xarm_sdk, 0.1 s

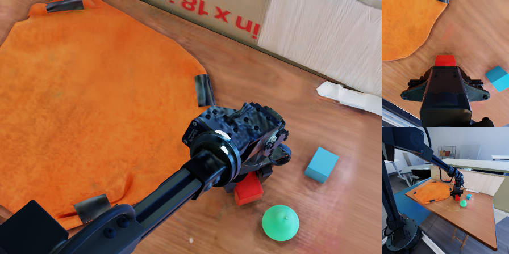R 311 -90 24, -3 1 -100, 71 -71 -3, 29. Camera 99 -131 743, 31 16 -94, 45 -89 0
arm.set_servo_cartesian([311.2, -90.1, 23.7, -178.6, 0.7, 45.0])
arm.set_gripper_position(436)

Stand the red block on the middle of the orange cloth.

arm.set_servo_cartesian([311.4, -59.2, 44.6, -180.0, -0.1, 44.9])
arm.set_gripper_position(240)
